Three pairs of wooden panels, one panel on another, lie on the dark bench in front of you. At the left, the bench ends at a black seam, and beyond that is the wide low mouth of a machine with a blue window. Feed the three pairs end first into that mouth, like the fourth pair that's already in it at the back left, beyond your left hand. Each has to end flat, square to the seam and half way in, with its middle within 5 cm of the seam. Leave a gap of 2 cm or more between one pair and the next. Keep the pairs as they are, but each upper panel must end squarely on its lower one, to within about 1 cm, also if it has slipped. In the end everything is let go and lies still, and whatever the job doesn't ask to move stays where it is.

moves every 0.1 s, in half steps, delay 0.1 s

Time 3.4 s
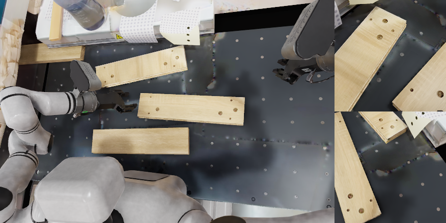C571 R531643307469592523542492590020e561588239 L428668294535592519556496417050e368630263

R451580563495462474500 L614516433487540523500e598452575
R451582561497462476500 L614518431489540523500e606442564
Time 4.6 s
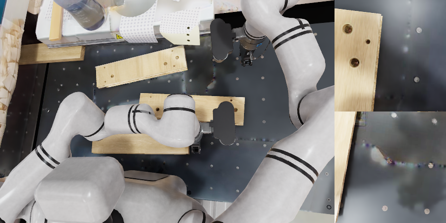C571 R517674328494599512493488599020e537598268 L478679262496600494499494400050e429602269

L502498504
hold
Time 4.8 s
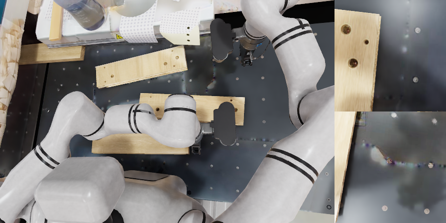C571 R517674328494599512493488599020e537598268 L478679262496600495499495400050e429601269

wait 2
L500520500504498498500
L500542500506498496500
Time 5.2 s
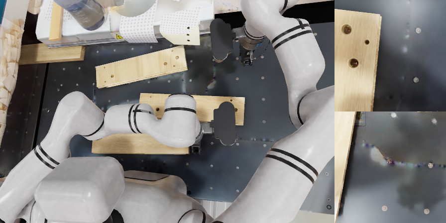C571 R516674328494599512493488599020e537598268 L478680263497600496500496400050e429602269

R482500503 L492548494506502498500
R464500506502498498500 L488546493506502498500e483508511
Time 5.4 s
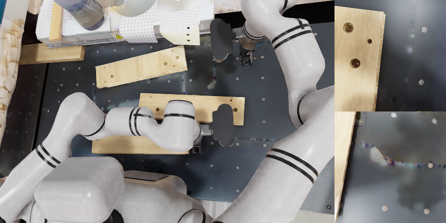C571 R516674328494599512494487599020e537598268 L478685263498600499500499400050e427605269

R431500512506496498500 L480528493e477494519
R411500515508494498500 L474506501
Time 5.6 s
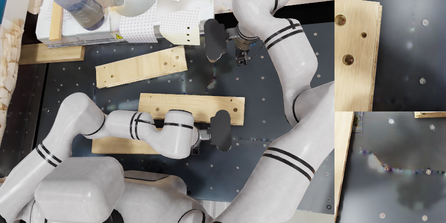C571 R510674330495599514494486599020e534598270 L476689262498600500499500400050e425605271

R387506518510492497500 L464500504500500502500
R375512523510494497500 L456500500498500506500
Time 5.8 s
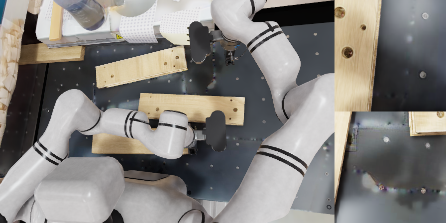C571 R499674332496598517493482598020e529599272 L472689262498600500499500400050e422605273

R379518519510492497500 L436500502498500506500e462484528
R395522516508492498500 L414500503498502508500e446482535
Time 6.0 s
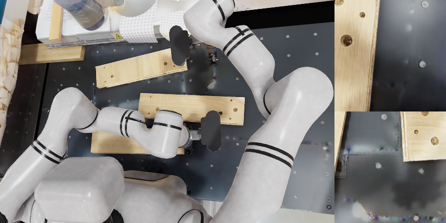C571 R487676334497598521491479597020e522601275 L467689261496600500499500400050e418604275

R424520510506494498500 L390496508
R444514507 L376498509498502498500
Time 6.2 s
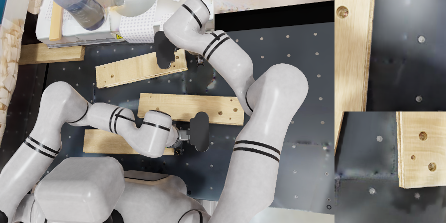C571 R478678335497597523489477597020e516602276 L457689262495600499498499400050e410604279

R474526503 L362500510
R490540501 L363500514
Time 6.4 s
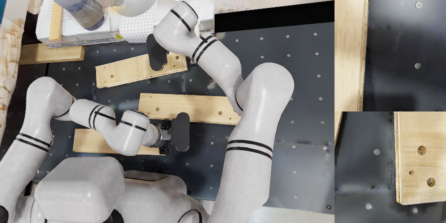C571 R475680336497597524488476596020e513603277 L444689262496600498496498400050e398605282

R496546496 L362500512
R494548496 L363500514
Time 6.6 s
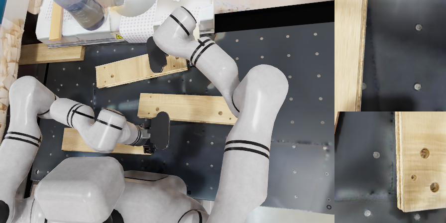C571 R475685336497597524488476596020e512605276 L430689263496600498496498400050e384605282

R484532495 L362500512502496504500
R478516493 L362502512502496506500e365496454
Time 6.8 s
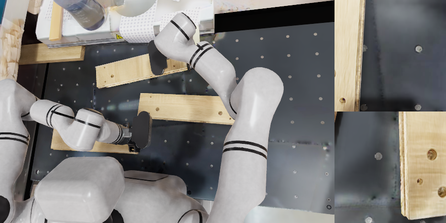C571 R474688336497597524489476596020e511607276 L417689264496600499496499400050e370604280

R472504496498498506500 L360502508e360490434
R474500495499496510500 L360500508498494504500
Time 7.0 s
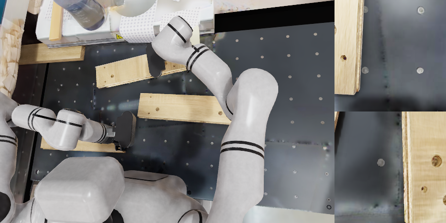C571 R471689335496597523488476596020e510608276 L404689265495600499495499400050e357603274

R453498487498500508500 L358500506498494500500
R425498478498504504500 L358500504498494496500
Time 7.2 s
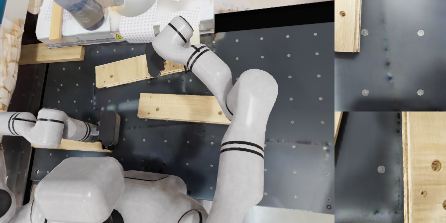C571 R468689335494597523490477597020e508608276 L392689267496600499494498400050e343598264

R402498473500502502500 L352500498500492504500
R404500475500504502500 L350500496505490510500
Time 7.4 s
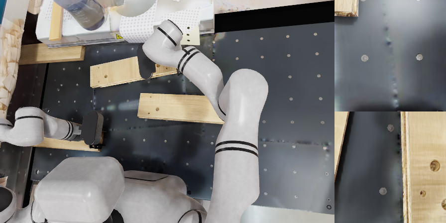C571 R458689333493597523492476597020e503608276 L378689267497600498494498400050e333591252

R427502480 L361500494504496508500e456444388
R445500485 L369500493502496506500e472450401
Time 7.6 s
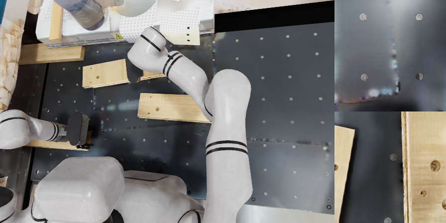C571 R451689330493597523494477597020e497608276 L365689267495600501493501400050e328585241

R478482493 L397502486498494506500
R500466496 L421500488498496504500
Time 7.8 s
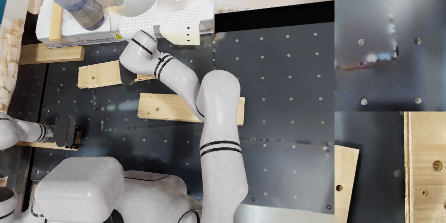C571 R448688329493597523493477597020e495607276 L354689266493600501494500400050e326581233

R530446490498502500500 L468478496
R549432481496504500500 L494460498
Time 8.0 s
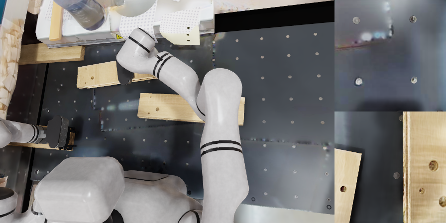C571 R450683328493597522493477597020e498605277 L350687266494600501494500400050e326577231

R582454463494506500530 L535442516502498500500
R607480446492508500530 L562430535502498498500
